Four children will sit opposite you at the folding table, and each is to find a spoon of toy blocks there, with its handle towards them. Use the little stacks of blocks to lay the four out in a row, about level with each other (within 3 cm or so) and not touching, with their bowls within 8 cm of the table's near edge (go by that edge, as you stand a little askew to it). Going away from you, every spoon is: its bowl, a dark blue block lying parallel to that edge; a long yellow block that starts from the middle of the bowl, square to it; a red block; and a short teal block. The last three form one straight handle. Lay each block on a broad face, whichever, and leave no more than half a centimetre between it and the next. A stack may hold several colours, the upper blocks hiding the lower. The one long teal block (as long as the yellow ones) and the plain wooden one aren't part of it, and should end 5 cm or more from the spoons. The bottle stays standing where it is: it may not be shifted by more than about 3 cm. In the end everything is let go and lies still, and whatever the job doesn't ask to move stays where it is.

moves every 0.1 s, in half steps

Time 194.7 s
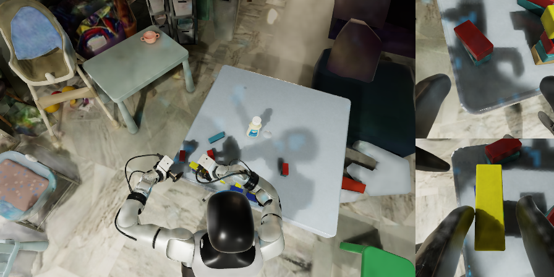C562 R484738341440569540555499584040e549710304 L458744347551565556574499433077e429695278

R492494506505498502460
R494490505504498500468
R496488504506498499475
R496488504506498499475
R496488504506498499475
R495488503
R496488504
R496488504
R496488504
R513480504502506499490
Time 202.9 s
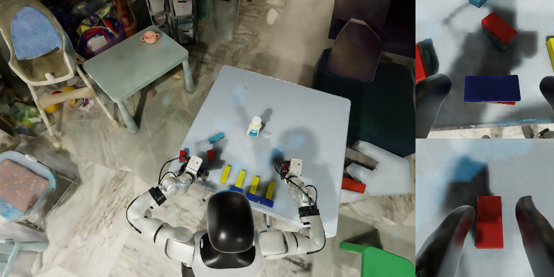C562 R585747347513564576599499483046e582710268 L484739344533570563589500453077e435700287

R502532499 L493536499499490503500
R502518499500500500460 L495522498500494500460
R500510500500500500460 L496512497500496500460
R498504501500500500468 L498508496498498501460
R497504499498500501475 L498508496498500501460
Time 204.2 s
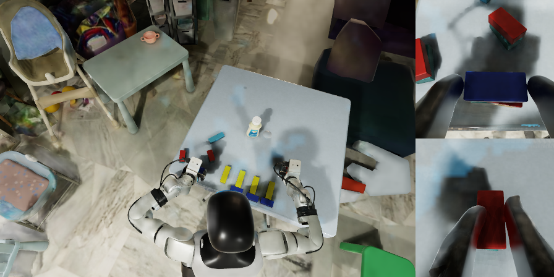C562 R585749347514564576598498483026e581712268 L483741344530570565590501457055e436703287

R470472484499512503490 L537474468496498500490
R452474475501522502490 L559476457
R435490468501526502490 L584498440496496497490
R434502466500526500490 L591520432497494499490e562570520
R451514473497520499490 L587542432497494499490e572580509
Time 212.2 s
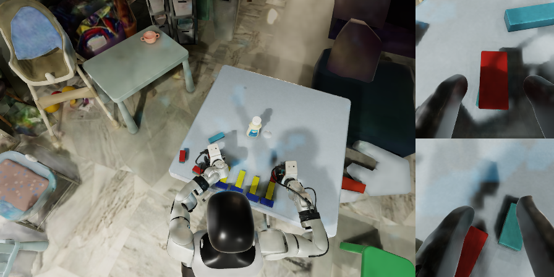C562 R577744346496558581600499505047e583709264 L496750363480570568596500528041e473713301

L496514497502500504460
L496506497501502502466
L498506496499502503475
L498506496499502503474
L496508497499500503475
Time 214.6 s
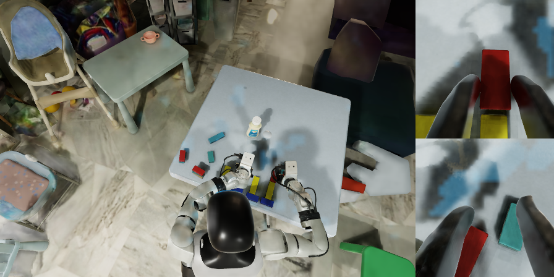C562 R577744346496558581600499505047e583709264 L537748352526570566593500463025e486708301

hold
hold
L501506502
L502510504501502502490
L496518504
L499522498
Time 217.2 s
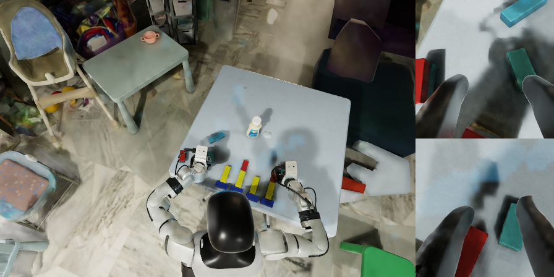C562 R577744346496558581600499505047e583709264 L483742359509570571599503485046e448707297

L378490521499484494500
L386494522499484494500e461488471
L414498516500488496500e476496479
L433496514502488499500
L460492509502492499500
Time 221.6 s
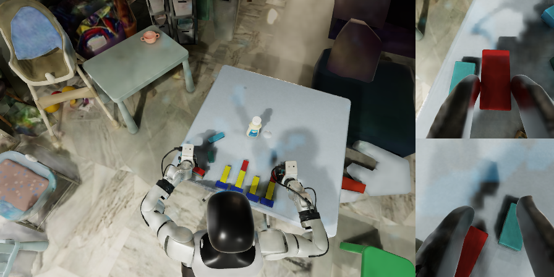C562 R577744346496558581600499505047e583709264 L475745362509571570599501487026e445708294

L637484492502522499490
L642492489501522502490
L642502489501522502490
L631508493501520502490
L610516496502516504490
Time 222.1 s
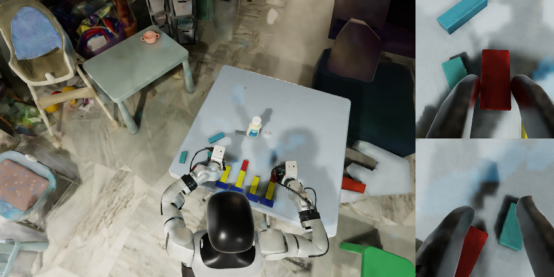C562 R577744346496558581600499505047e583709264 L509745359523571566595499468026e462710302

L596518499504514503490
L562520503503508501490
L537516506
L513508507
L505498506
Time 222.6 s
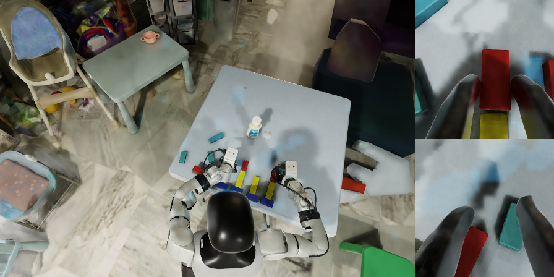C562 R577744346496558581600499505047e583709264 L520749358526572565593500463026e472710303

L504494504
L504494504
L504494504
L504492504
L504492504
L506492504
L506492504
L506492504
L504492504
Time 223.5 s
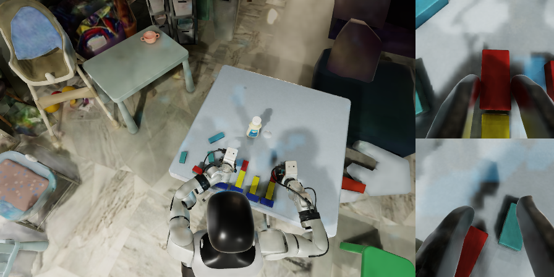C562 R577744346496558581600499505047e583709264 L520749358525571565593500464026e472710303

L504492504
L504494503
L504494503
L503494501
L503494501
L506494499
L504496500
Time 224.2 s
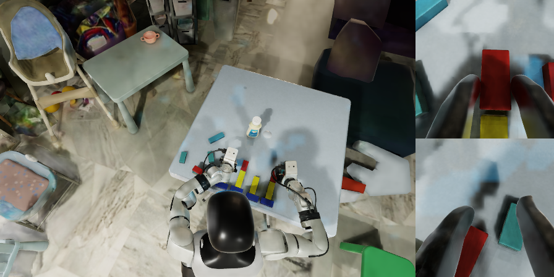C562 R577744346496558581600499505047e583709264 L520749358526571566593500463026e472710303

L504496500
L505496502
L504496500
L503496501
L501496502
L503496501
L504496500
L504502503502504499490
L502508504
L499516503
L496520500503502501490
L494522492
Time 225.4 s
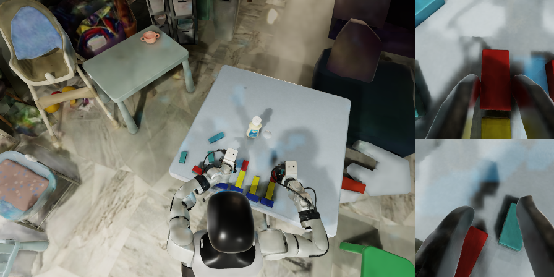C562 R577744346496558581600499505047e583709264 L520751358527570566592501461026e472711302

L495518489
L496510491
L495506494
L496504496
L495502498
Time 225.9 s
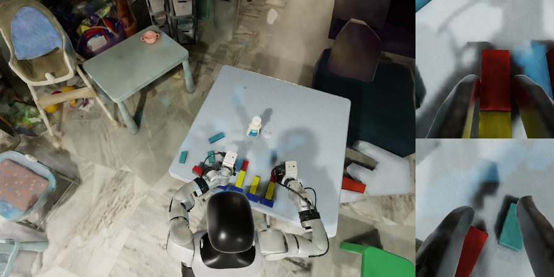C562 R577744346496558581600499505047e583709264 L520753356528570565592500460026e471713301

L496502500
L496502500
L496502500500498500517
L496502500500498500517
R486498498500492500500 L494492501500498500514
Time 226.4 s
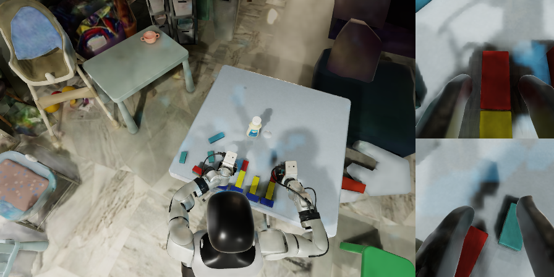C562 R577744346496558581600499506047e584709264 L520753356528570566592501460040e470713301

R472496498500486500500 L494480501
R441496498499468498500 L474468506499498498500
R416496497499456498500 L455458514501496497500
R386494497496444497500 L424458523503494496500
R369494492496438497500 L409460528503494496500
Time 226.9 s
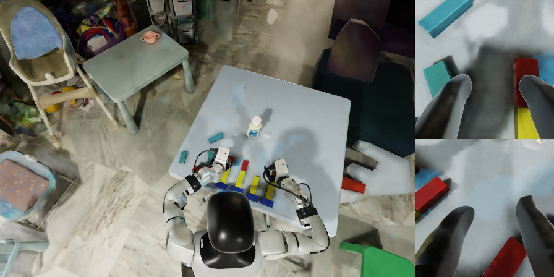C562 R560741346473558577594499534047e583707269 L508747360524569568593503464041e462710302

R349496489495434498500 L385470533502492495500
R340500484494434496500 L374480534502490495500
R331502484491438496500 L363486540502490495506
R329508481490442494500 L361488543504490494506
R333510479490452494500 L355492546504488496500
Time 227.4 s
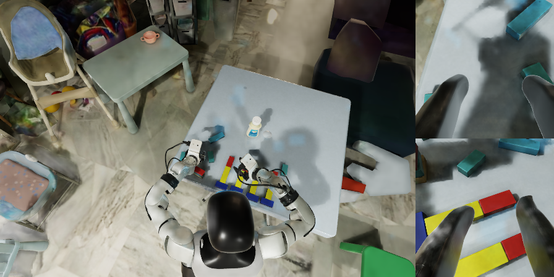C562 R521737346441558556568499574047e575710285 L479744368521568570596501471046e447704298

R341510482491460491500 L355496546504486496500
R356510485493470490500 L369498541505488497500
R368508490495478489500 L379500536506488499500
R389508493496486491500 L408500526504490500500
R404504497496492493500 L428498521504492503500
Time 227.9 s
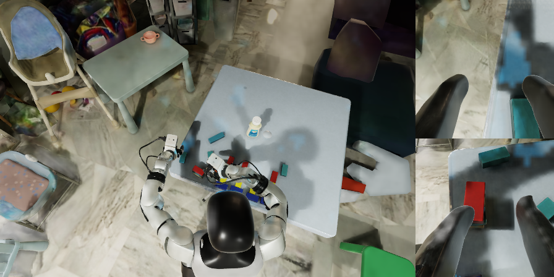C562 R489737343432562540551500586047e556712301 L455744375517566573597500478046e444701297

R436504501499496494500e434502520 L459498512
R453502501 L478498505
R478498505 L489496501
R488494504 L492496502
R495494503 L492496502
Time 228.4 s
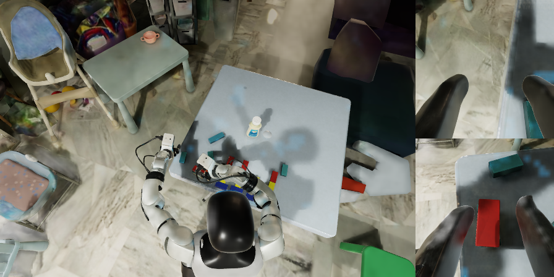C562 R482738343434564539550500586047e548713303 L452744376516566573598500478046e445701298

R493492499 L492498502
R493492499 L492496502
R493492499 L492496502
R490492498 L492496502
R493492499 L492496502
R493492499 L492496502
R490492498 L492496502
R492492497 L492496502
R492492497 L492496502
R492492497 L494496501
R490492498 L496498500
R490492498 L496498500
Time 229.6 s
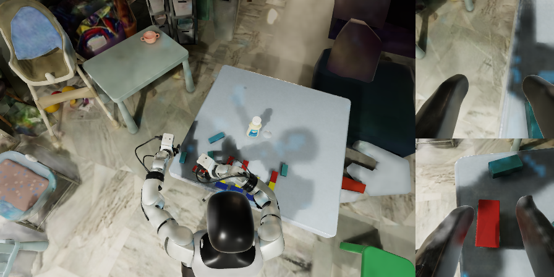C562 R482738343434564539551500586047e548713303 L451744376516566574598501479046e445701298

R493494499
R493494499
R493494499
R495494498
R495494498
R493494499
R493494499
R493494499
R495494498
R495494498
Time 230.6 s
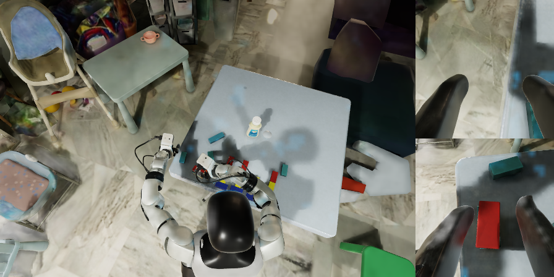C562 R481737343434564539550500586047e547713303 L451744376515566574598501479046e445701298

R495496498
R496496500
R496506500
R497516499500502500500
R497530499500506500500
R498542496500508500500
R499540498502508499500
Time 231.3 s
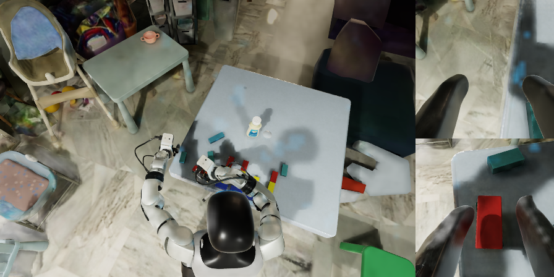C562 R481742343435564541553500584047e547715301 L451744376515566574598501479046e445701298

R499534498502506499500
R497518499502502499460
R496508497502500499460
R496504497500498500468
R496504497500498500475
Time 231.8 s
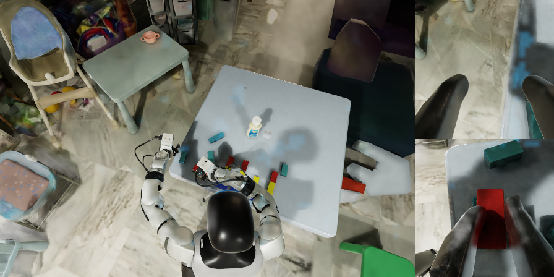C562 R481745343436564543555499583026e547717300 L451744376515566574598501479046e445701298

R497504495500498500475
R498504496499500498475
R498504496
R497504495
R497504495
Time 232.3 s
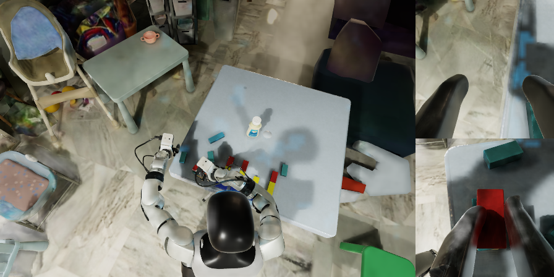C562 R481745344436563544556499583026e547717300 L451744376515566574598501479046e445701298

R497504495
R504490496
R511478495
R531468495498502501490
R547462499501504502490
R572468500501512502490
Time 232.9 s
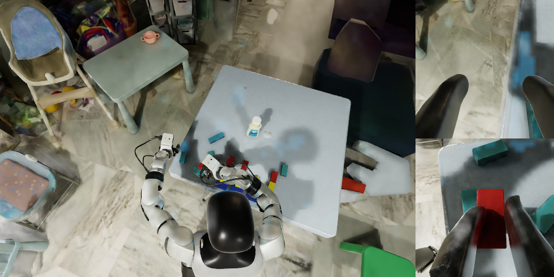C562 R489741344439564546559498581026e552716299 L451744376515566574598501479046e445701298

R588478496499516503490
R604486497499528503490
R614488501501538502490
R622494502502554504490
R631496506502564504490
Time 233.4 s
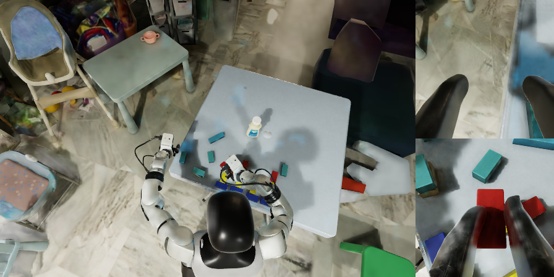C562 R516740345456565562580499559026e564720289 L451744376515566574598501479046e445701298

R631502508502576504490
R632506510503586501490
R626514506502590499490
R623518503502592499490
R606522502502586499490
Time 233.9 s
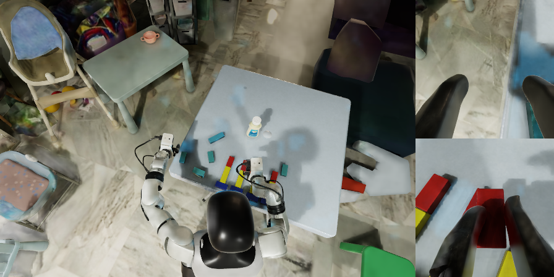C562 R545743347502564577600500497026e561728278 L451744376515566574598501479046e445701298

R592526501501578497490
R566526498498556496490
R543526496498538496490
R521518496499518498490
R506512495497506499490
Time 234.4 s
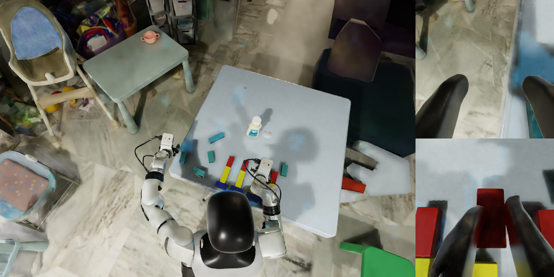C562 R557747347529563572593500462026e556731276 L451744376515566574598501479046e445701298

R496508496
R493508495
R494506496
R494504496
R494506496
R492504497
R492504497
R492504497
R492504497
R492504497
R492504497
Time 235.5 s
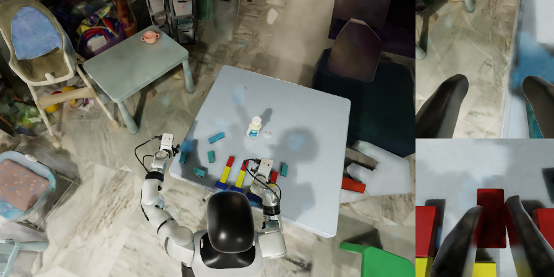C562 R557747347530564571593499462026e556731276 L451744376515566574598501479046e445701298

R495504498
R496502497
hold
hold
hold
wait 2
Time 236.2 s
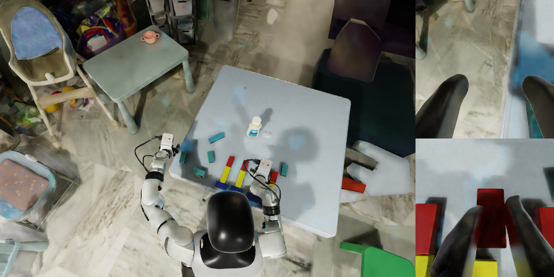C562 R557747347529564571593499463026e556731276 L451744376515566574598501479046e445701298

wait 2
R495506498
R490512498
R489518496
R492522497504500498490
R495522494
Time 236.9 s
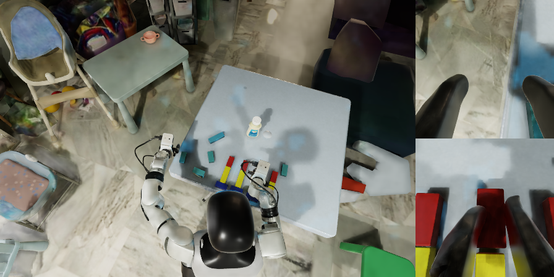C562 R555751345529564571593499464026e556732274 L451744376515566574598501479046e445701298

R495516494
R495510494
R497506495
hold
hold
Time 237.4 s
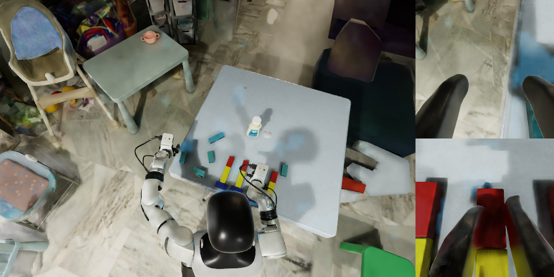C562 R554753344529564572593499464026e555732271 L451744376515566574598501479046e445701298

R501498502500500500517
R501498502500500500517
R501488502500500500514
R499476503
R477462503501488502500
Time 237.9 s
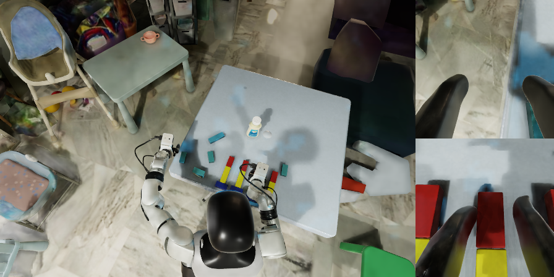C562 R553751344528564572593498465041e555732273 L451744376515566574598501479046e445701298

R457458504501474502500
R423460503498454501500
R400464501497440499500
R369472498496424500500
R354478495495414498500
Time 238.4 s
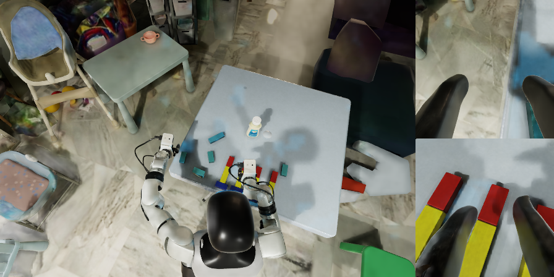C562 R533742345498564577600499504041e554729280 L451744376515566574598501479046e445701298

R340488493493406499506
R339496491492402497506
R345502490491406496500e499438583
R354506490492412493500e489428584
R370510491493424495500
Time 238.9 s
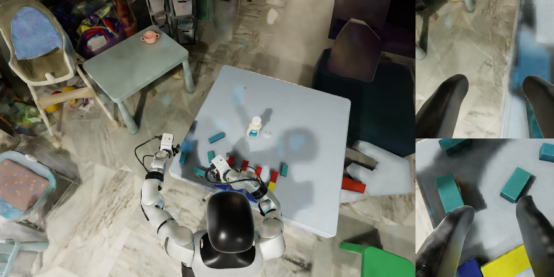C562 R496739344448567554571498570047e553718297 L451744376515566574598501479046e445701298

R387514494493434495500
R425512502496454496500
R449506505499468498500
R477500507500486500500
R489492510
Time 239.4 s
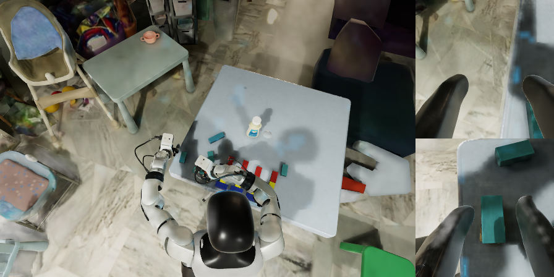C562 R481743341437570533546500589047e547710305 L451744376515566574598501479046e445701298

R496488511
R497486513
R497486513
R498488510
R497488508
R497488508
R497488508
R498488510
R498488510
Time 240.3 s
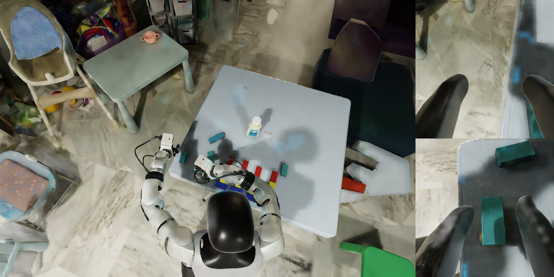C562 R481742342437570533546499589047e546710305 L451744376515566574598501479046e445701298

R498488510
R499490507
R499488507
R499490507
R498492505
R498492505
R498492505
R501492506
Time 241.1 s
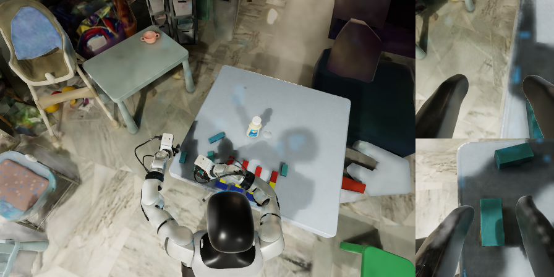C562 R481742342437570534547499589047e546710305 L451744376515566574598501479046e445701298

R501492506
R500496504
R500496504
R500496504
R502496504
R500496504
R500506504501498502500
R502516504
R502530504501496502500
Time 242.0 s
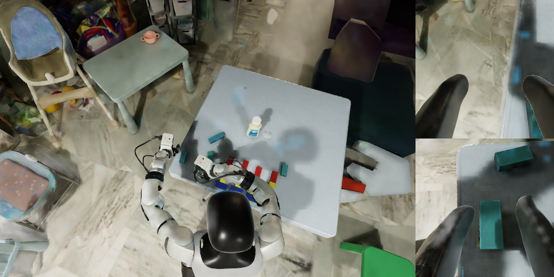C562 R480743342435569533545499589047e546710305 L451744376515566574598501479046e445701298

R505542502500494500500
R506540504
R506536504502496499500
R504522503502498499460
R503512501500500500460
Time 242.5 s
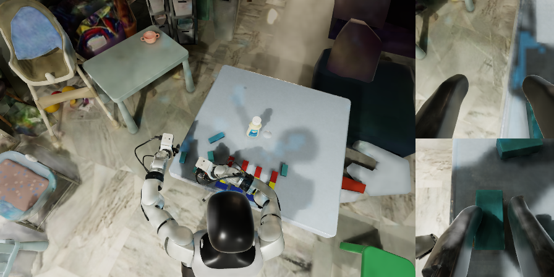C562 R481749343435569532542498591029e547712304 L451744376515566574598501479046e445701298

R502504499500500500468
R502504499498500501475
R502504499498500501475
R502504499497500499475
R502504499
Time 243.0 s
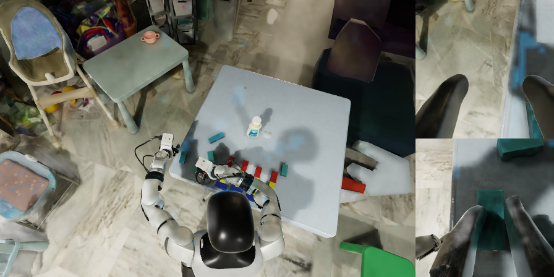C562 R481749343434568531542499591026e547712304 L451744376515566574598501479046e445701298

R504504498
R504504498
R504504498
R509490500499504498490
R514476502499508498490
R544464507498526501490
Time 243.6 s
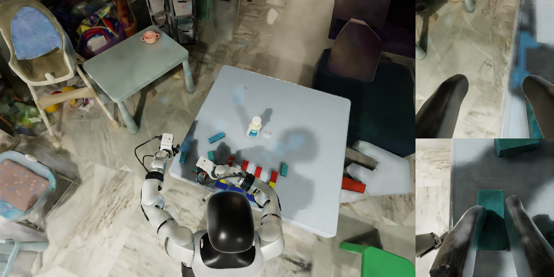C562 R483748343436569534545498589026e548712303 L451744376515566574598501479046e445701298

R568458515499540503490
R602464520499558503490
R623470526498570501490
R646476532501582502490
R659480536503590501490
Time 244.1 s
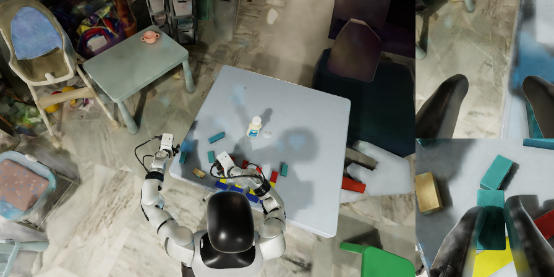C562 R509743349461570560583499555026e557718296 L451744376515566574598501479046e445701298

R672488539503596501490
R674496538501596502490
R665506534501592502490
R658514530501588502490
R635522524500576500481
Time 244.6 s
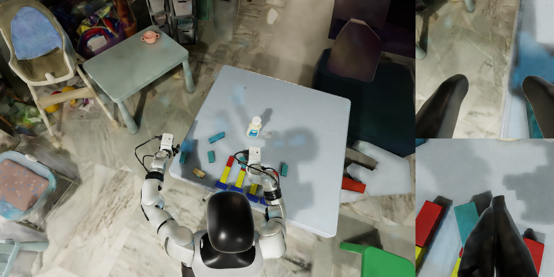C562 R545743357508569572599500490000e560723289 L451744376515566574598501479046e445701298

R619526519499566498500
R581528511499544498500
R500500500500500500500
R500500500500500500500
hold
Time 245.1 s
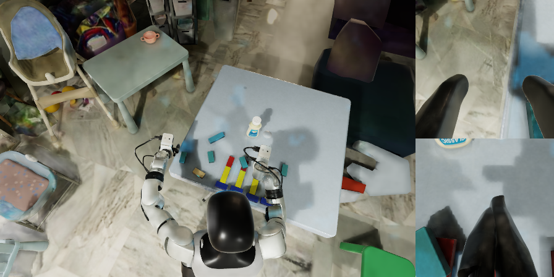C562 R556745359522569569595500470000e560723289 L451744376515566574598501479046e445701298

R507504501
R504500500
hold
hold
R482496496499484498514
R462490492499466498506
